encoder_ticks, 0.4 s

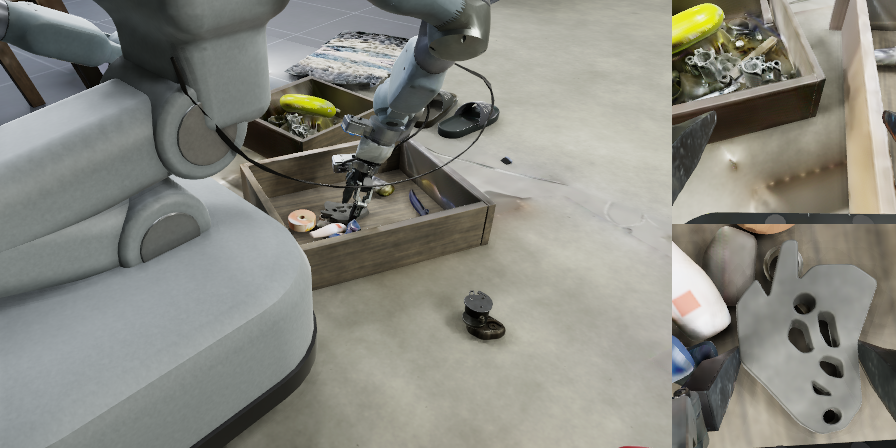R joints -3 82 -87 54 4 12 -50, 350 20 24, -29 19 -94, 56 83 0, 75. L joints 119 -60 -47 -114 -25 6 15, 302 325 224, 79 -22 -57, -26 -97 1, 101. Camera -429 -732 775, 57 58 -59, 71 -70 0
2012,2978,1060,2659,2098,2187,1479,75,3397,1362,1510,746,1759,2119,2220,101

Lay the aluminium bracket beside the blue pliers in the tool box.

2065,2916,1077,2777,2121,2130,1459,49,3397,1362,1510,746,1759,2119,2220,101
